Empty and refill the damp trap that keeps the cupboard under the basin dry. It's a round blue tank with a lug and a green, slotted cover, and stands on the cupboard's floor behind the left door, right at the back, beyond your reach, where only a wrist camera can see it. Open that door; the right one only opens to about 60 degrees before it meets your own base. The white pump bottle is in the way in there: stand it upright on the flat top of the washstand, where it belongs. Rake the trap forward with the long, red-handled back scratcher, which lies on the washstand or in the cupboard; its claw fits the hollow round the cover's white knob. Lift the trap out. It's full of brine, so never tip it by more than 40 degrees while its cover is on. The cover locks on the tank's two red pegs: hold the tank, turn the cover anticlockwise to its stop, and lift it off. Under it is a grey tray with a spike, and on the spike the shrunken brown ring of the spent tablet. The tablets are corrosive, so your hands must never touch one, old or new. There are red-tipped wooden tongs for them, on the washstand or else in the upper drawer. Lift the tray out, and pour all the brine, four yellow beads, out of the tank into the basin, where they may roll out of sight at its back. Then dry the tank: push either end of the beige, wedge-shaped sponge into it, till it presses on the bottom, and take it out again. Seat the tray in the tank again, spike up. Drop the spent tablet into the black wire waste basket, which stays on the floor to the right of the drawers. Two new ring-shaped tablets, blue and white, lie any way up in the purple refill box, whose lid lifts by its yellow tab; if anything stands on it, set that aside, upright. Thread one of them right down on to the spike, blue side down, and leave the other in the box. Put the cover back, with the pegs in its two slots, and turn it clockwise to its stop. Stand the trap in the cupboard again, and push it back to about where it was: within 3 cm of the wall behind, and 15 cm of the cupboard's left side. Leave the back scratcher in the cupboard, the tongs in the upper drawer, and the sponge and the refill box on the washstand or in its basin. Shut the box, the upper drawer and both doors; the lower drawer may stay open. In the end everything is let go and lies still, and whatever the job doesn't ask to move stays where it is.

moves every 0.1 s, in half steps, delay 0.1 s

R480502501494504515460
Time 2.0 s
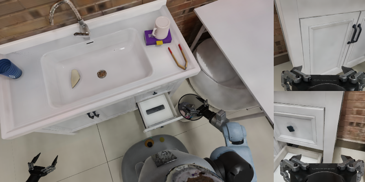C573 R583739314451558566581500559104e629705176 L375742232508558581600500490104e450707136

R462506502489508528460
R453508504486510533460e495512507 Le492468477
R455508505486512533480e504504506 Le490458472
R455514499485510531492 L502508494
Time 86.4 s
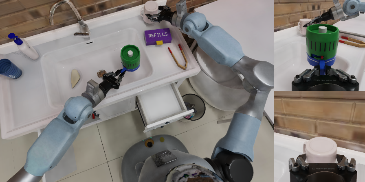C573 R517675429439542567574500568079e623645311 L485678336549544576584502445014e402647203

R503516503501500498526e497492501
R504510502501500498526e498490499
R504504502501500498521
R504512500499500497507
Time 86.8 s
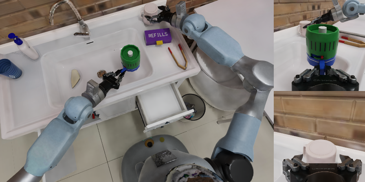C573 R517675430438541567574499568100e623644311 L485678336549544576584502445014e402647203

R504514500
R504514500
R504512500
R524486478
R544460455
R552442446
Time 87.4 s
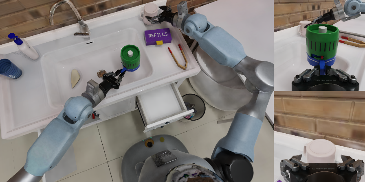C573 R520673427439542567574499567103e626643310 L485678336549544576584502445014e402647203

R543442442
R521470463
R506496485e510488491
R499516493e498492499
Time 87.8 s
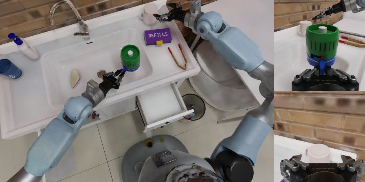C573 R528662420439541568574499568103e636640303 L485678336549544576584502445014e402647203

R503514499
R501512498
R501512498
R503512499
R503512499
R503514499
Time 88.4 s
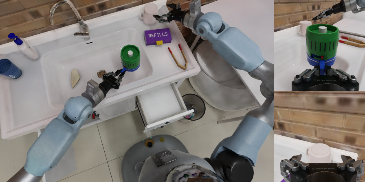C573 R527662419439541567574499568103e636639303 L485678336549544576584502445014e402647203

R501510498
R501508498
R500506500
R500506500
R502506501
R502506501
R502506501
R502506501
R502506501
R502506501
R502506501
R502504501
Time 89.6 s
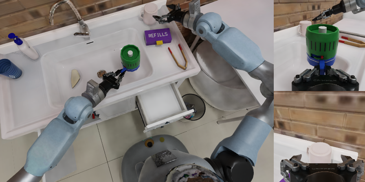C573 R527663419439542567573499568103e636639303 L485678336549544576584502445014e402647203

hold
hold
hold
R506504470500506500460
R511508442500512500460
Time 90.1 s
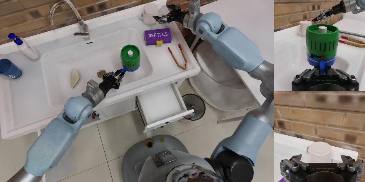C573 R528664419440542568575499567099e637639303 L485678336549544576584502445014e402647203

R498504426500510500460
R491500421500508500460
R497500419499510502460
R498502426501510503460e528492475
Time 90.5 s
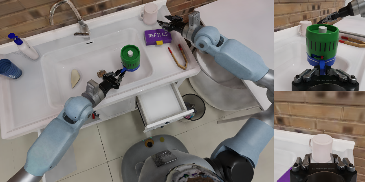C573 R531666407448543574581499558043e643641298 L485678336549544576584502445014e402647203

R496502425502508501465e522490477
R502506421501510498478
R500506426500510500493
R496506425500508500500
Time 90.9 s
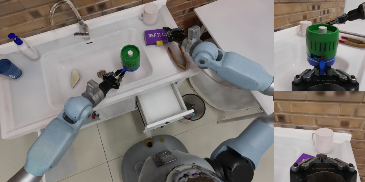C573 R533667393455542579586498550000e648640293 L485678336549544576584502445014e402647203

R501504423500510500500
R500502426501510503500
R498516430501508503500
R500530437500508500500
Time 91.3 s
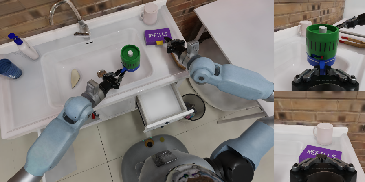C573 R534669380462542583591499542000e650641291 L485678336549544576584502445014e402647203

R500538442498506499500
R495524464
R496526483
R500530496
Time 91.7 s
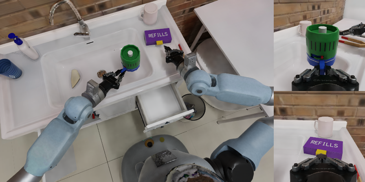C573 R535674372466542584592498539000e651642291 L485678336549544576584502445014e402647203

R499536493
R498528495
R498522495
R498518495
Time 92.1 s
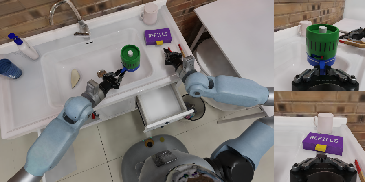C573 R535680371466542584592498538000e651643291 L485678336549544576584502445014e402647203

R498514495
R497512497
R497512497
R497512497
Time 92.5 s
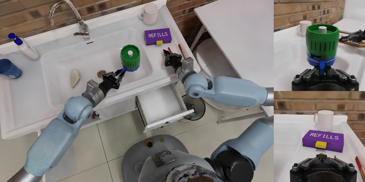C573 R535683371466542584592499538000e650644291 L485678336549544576584502445014e402647203

R497510497
R497506497
R497502497
R497500497
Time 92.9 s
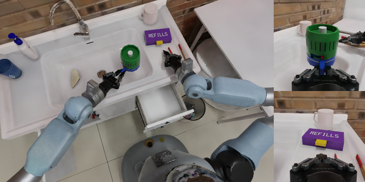C573 R535684371466542584592498538000e650644291 L485678336549544576584502445014e402647203

R497500497
R497500497
hold
hold
hold
